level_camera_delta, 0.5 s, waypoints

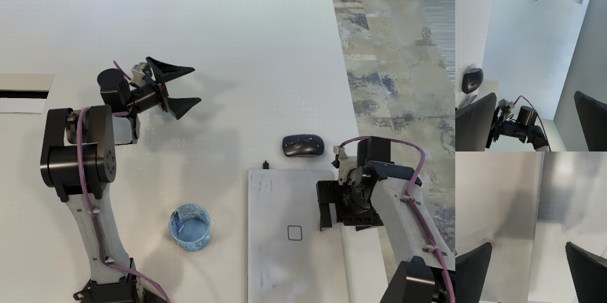R 261 772 224, -7 99 13, 100 7 3, 83. L -88 654 539, 83 4 56, -12 -96 26, 86. Camera 807, 0 88 48, 100 0 0

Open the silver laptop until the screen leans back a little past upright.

R482502496502508504501 L500500500500500500501
